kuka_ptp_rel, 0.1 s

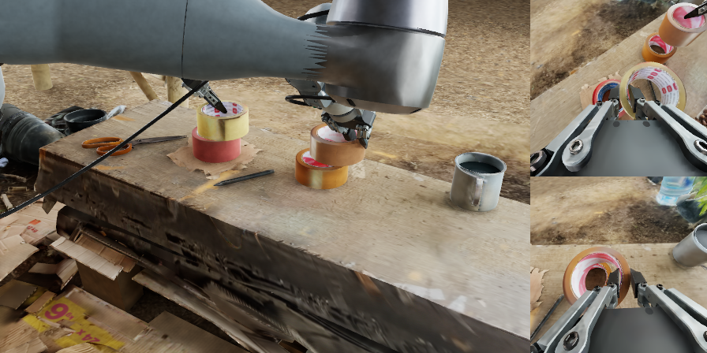R joints 13 34 -63 91 111 -24 38, 658 -292 95, 64 0 -77, 0 -100 1, 19. L joints -27 -56 79 -90 -104 29 -18, 618 -5 117, 48 -42 -77, -65 -76 1, 16. Camera -258 -671 561, 74 47 -48, 54 -84 0

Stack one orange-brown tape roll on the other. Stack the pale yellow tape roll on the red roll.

R: PTP_REL {A1 -0.03, A2 0.59, A3 0.06, A4 -0.07, A5 0.17, A6 0.14, A7 0.38}
R: GRIP(0.0)
L: PTP_REL {A1 -0.12, A2 0.21, A3 0.16, A4 0.58, A5 0.29, A6 0.04, A7 0.63}
L: GRIP(0.0)
